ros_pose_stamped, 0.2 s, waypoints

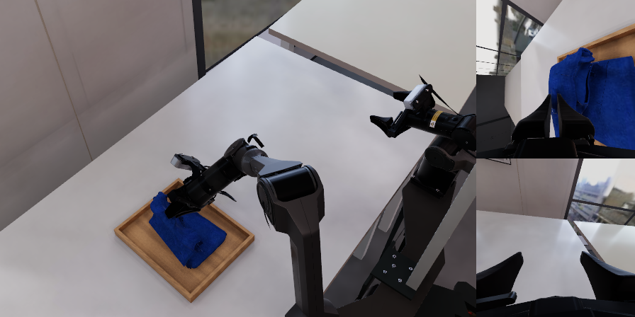R 176 -314 162, 95 -10 -29, -7 -99 12, 99. L 406 260 110, 41 68 -61, -2 -66 -75, 10. Camera -105 644 1018, 42 -51 -75, -78 -63 0
right_pose: {position: {x: 0.1763, y: -0.3141, z: 0.1621}, orientation: {x: 0.803, y: 0.009, z: 0.592, w: 0.071}}
right_gripper: {position: 0.0986}
left_pose: {position: {x: 0.4058, y: 0.2596, z: 0.1095}, orientation: {x: -0.891, y: 0.097, z: -0.184, w: 0.403}}
left_gripper: {position: 0.0097}

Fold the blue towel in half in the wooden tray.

left_pose: {position: {x: 0.4066, y: 0.2587, z: 0.1117}, orientation: {x: -0.892, y: 0.095, z: -0.188, w: 0.401}}
left_gripper: {position: 0.0079}
